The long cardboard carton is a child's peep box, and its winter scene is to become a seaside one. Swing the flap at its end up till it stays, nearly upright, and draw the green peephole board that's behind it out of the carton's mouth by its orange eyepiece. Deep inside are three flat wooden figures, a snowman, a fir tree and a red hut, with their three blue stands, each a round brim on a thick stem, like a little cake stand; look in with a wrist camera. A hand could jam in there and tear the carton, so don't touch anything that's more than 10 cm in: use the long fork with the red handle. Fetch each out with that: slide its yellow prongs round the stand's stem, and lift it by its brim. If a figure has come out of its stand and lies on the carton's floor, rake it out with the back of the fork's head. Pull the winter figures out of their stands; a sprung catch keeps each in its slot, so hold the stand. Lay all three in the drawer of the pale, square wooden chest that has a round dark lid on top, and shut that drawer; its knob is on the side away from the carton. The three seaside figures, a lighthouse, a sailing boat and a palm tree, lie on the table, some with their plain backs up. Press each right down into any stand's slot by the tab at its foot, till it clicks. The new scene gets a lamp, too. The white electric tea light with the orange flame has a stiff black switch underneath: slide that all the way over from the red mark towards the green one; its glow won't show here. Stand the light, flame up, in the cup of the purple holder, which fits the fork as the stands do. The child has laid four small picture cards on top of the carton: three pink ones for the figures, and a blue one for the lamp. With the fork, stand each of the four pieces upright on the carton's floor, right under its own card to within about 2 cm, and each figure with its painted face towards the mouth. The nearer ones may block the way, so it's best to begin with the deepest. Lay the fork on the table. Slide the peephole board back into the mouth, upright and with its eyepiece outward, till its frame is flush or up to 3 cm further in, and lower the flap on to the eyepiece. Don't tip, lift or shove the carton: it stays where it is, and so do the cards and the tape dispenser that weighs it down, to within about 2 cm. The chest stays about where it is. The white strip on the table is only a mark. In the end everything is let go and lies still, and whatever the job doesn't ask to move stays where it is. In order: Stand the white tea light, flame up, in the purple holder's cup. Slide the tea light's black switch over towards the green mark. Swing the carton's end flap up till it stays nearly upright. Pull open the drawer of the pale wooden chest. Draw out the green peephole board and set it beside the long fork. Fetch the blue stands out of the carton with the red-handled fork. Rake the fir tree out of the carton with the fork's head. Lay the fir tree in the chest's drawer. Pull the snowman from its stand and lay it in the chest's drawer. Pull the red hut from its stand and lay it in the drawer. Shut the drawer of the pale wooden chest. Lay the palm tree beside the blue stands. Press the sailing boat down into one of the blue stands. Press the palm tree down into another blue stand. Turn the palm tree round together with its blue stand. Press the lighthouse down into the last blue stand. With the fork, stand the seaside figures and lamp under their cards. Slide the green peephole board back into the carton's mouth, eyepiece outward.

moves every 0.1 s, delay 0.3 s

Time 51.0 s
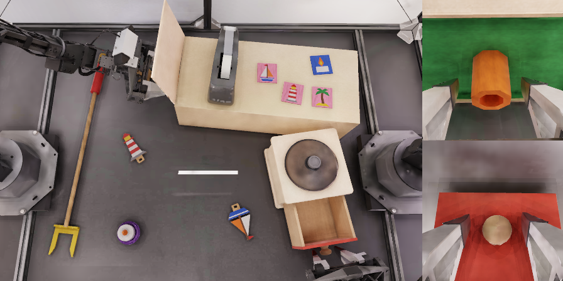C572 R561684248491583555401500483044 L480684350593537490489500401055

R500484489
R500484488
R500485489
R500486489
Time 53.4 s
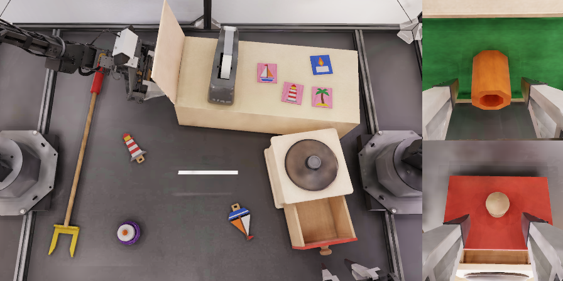C572 R562676242491583555401501483044 L480684350593537490489500401055

R499494495
R499494495
R499494495
R499494496
R499494495
R499493495
R499494495
R499494495
R499494495 L500500500500500500460
R499494495 L500500500500500500460
R499494495 L500500500500500500470
R499495496 L500500500500500500481
R499495496 L501500500500500500481
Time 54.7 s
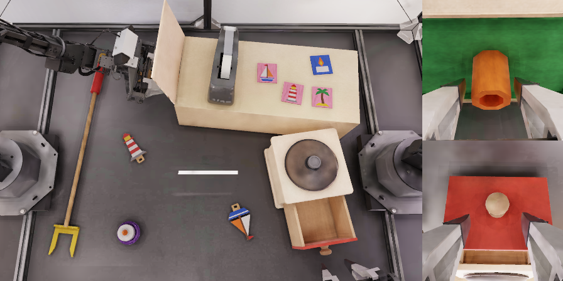C572 R562676242491583555401501483044 L480684350593537490489500401037

R499496497 L500500501500500500481
R499495496
R500496496
R499496496
R500495496
R500496496
R499496496
R500496496
R499496496
R500496496
R500496496
R500496496
R500496496
R500496496
R500496496
R500496496
R500496496
R500496496
R500496497
R499496496
R499496497
R499497497
R499497497
